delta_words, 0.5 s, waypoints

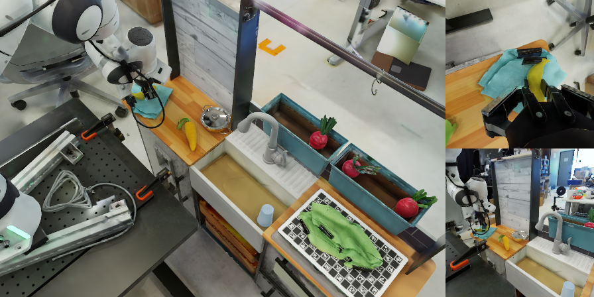R -288 1012 921, -16 96 24, -41 -29 87, 27. Camera 1044, -1 83 56, 100 1 0

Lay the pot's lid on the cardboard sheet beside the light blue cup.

R right 3 down 1 near 2 tipaway 0 open 15
